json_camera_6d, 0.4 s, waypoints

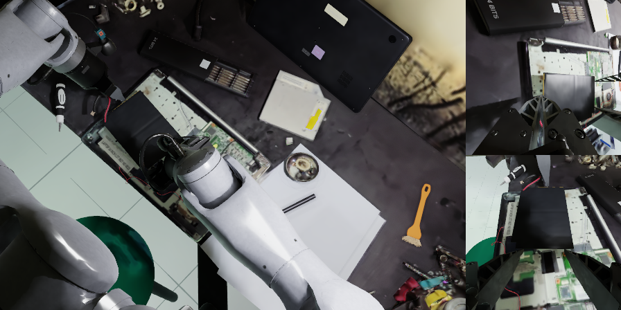R -132 4 1120, -37 -17 91, 76 -61 20, 67. L -242 -118 1159, 44 43 79, 61 51 -61, 0. Camera 1102, 0 -32 -95
{"right": {"position": [-0.132, 0.004, 1.120], "rotation": [-0.528, -0.771, -0.357, 0.762, -0.615, 0.201], "gripper": 0.067}, "left": {"position": [-0.242, -0.118, 1.159], "rotation": [0.661, -0.749, 0.037, 0.608, 0.506, -0.612], "gripper": 0.000}}

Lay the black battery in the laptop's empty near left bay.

{"right": {"position": [-0.146, -0.003, 1.111], "rotation": [-0.522, -0.759, -0.390, 0.754, -0.624, 0.205], "gripper": 0.068}, "left": {"position": [-0.228, -0.108, 1.156], "rotation": [0.664, -0.747, 0.030, 0.579, 0.487, -0.654], "gripper": 0.000}}
